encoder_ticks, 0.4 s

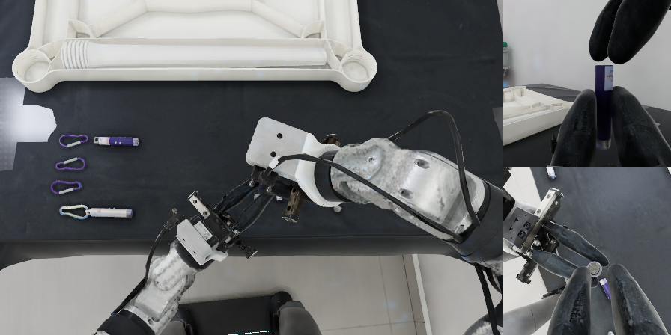R joints -87 -69 48 -20 79 70 18, 280 -61 169, 23 52 -83, 91 -41 0, 12. L joints -31 17 -42 22 -29 -45 -18, 277 -49 132, 55 -76 35, -81 -58 1, 12. Camera 149 -8 719, 26 -5 -96, -11 -99 3
1053,1262,2592,1823,2951,2846,2248,12,1699,2242,1571,2304,1719,1541,1842,12

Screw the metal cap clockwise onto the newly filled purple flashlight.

1065,1171,2582,1785,2930,2816,2332,13,1699,2242,1571,2304,1719,1541,1842,0
